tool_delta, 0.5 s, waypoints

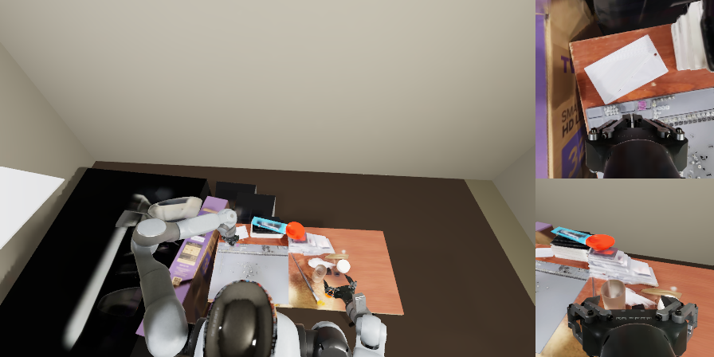R 318 1168 345, -17 58 80, 98 0 21, 102. L -185 1316 558, 1 100 0, 98 -1 -22, 5. Camera 1337, 1 79 62, 100 -1 0

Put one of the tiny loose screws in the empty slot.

L485504501501500524499
